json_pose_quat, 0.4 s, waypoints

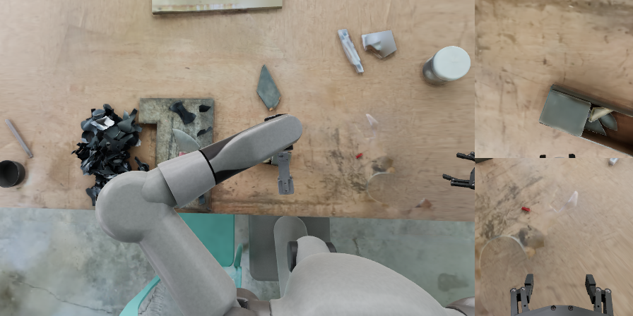R 299 -402 134, 39 58 -72, 82 -57 -3, 69. L 387 99 74, 2 -15 -99, -11 98 -15, 30. Camera 301 192 855, 4 8 -100, -1 -100 -8
{"right": {"position": [0.299, -0.402, 0.134], "rotation": [0.185, -0.824, -0.423, -0.329], "gripper": 0.069}, "left": {"position": [0.387, 0.099, 0.074], "rotation": [0.008, -0.055, 0.996, -0.075], "gripper": 0.030}}

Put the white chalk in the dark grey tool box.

{"right": {"rotation": [0.185, -0.824, -0.422, -0.330]}, "left": {"position": [0.362, 0.181, 0.073], "rotation": [0.004, 0.066, 0.998, -0.016], "gripper": 0.000}}
